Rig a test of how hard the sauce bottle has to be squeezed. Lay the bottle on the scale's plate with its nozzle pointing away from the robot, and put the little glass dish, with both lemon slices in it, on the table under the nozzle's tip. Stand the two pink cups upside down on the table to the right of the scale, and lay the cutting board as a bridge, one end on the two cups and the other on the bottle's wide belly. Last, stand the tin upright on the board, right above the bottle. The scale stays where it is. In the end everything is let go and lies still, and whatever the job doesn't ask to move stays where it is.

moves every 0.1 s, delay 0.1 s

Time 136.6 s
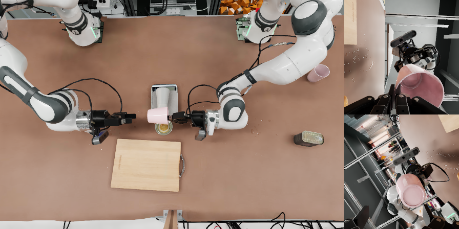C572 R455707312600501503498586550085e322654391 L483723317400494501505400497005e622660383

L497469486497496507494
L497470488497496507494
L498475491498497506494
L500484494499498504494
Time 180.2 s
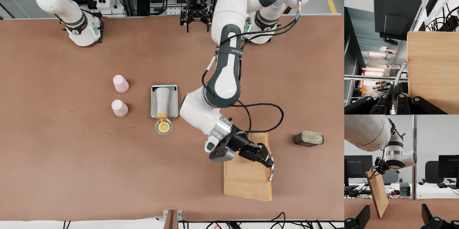C572 R520687402502500400400500498082e418623459 L577680263582519445478597501007e563650411

L498403502500500495492
L493407510501501497492
L489412516501501497492
L481427532501500496492
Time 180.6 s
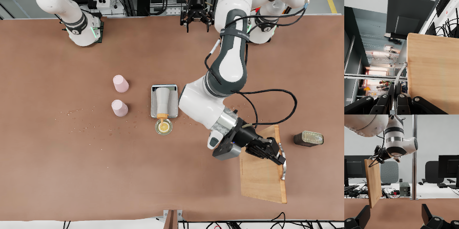C572 R520687402502500400400500498082e418623459 L577660264582517446479598500008e565646412

L474441547501500496492
L466458560502500495492
L463472569502500495492
L466480573502499496492
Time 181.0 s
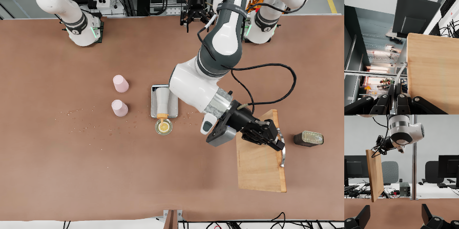C572 R520687402502500400400500498082e418623459 L569647274583517446480598499008e564639419

L471483573501499497492
L475483570
L478482568501499498492
L479482567
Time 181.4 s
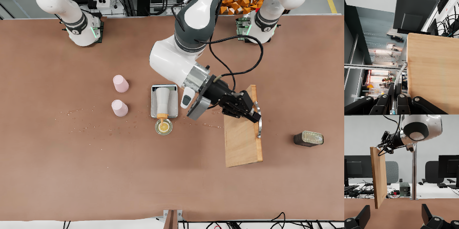C572 R520687402502500400400500498082e418623459 L555647294584516448481598500008e559633433

L478482566501499498492
L477482566500499498492
L476482565
L475483565500499498492
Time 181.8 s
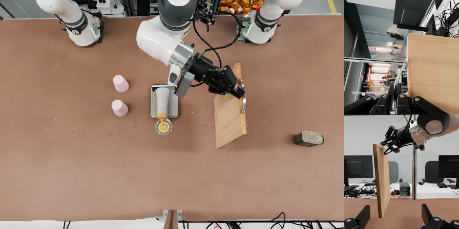C572 R520687402502500400400500498082e418623459 L546646313585516449481598500008e558629444

L474483565
L474484565501499499492
L473485564
L473485564
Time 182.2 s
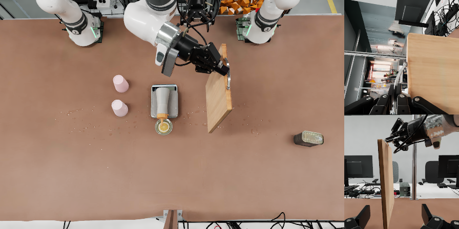C572 R520687402502500400400500498082e418623459 L535646335586514450483599499008e557628453

L472485564501499500492
L471485563
L470485561501498501492
L475486550
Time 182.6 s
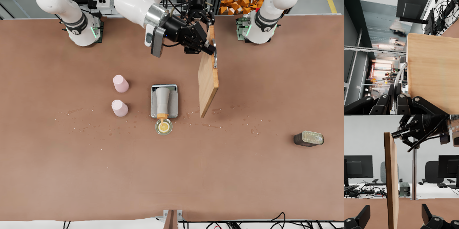C572 R520687402502500400400500498082e418623459 L527645351586513451484599498008e556628459

L480488540
L488490524
L494493513
L497494506
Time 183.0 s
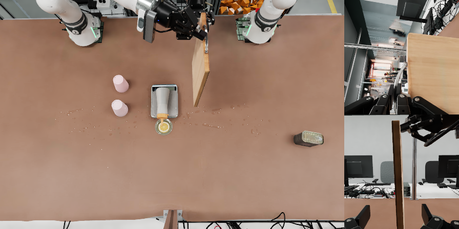C572 R520687402502500400400500498082e418623459 L521644362586514451483598498008e556629462

L499494504
L499494504
L499494504
L499493503
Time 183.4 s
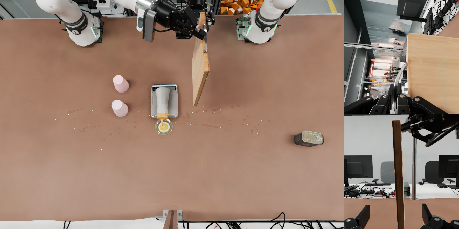C572 R520687402502500400400500498082e418623459 L521644363586515451482598498008e555630462

L498494502
L498495501
L499497501
hold
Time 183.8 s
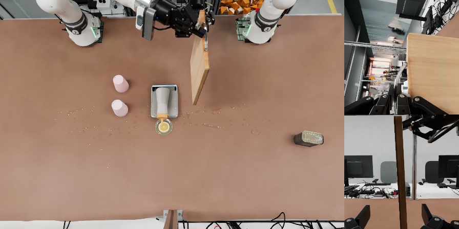C572 R520687402502500400400500498082e418623459 L520642363587515452482598498008e554631462

hold
hold
hold
hold
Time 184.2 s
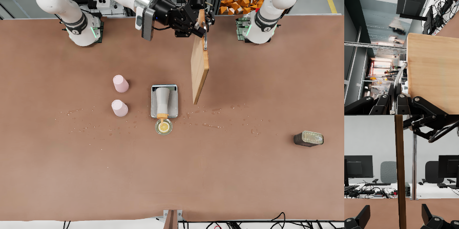C572 R520687402502500400400500498082e417623459 L520642363587514452483599499008e554631462

R497500493500497501500
R494499485501494502500
R492498473501493502500
R490495463501493502500
R491493459501495501500
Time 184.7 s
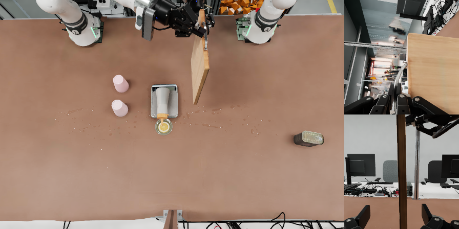C572 R520689397506501400400498494082e416622457 L520642363587514452483599499008e554631462

R493493458501496501500
R496495468
R497496476
R498496484
